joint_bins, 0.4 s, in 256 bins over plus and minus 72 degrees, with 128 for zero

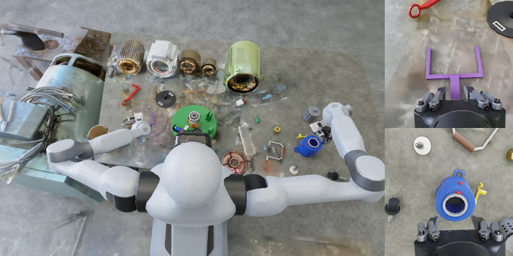R joints 94 12 -148 81 -11 21 -62, 381 -678 156, 9 -24 -97, 93 37 -1, 65. L joints 7 -28 57 -108 -117 8 -61, 484 292 20, 49 13 -86, 27 -96 0, 35. Camera -170 2 1291, 46 0 -89, 2 -100 1

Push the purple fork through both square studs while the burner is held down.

128 128 128 128 128 128 128 186 128 128 128 130 127 129 130 0
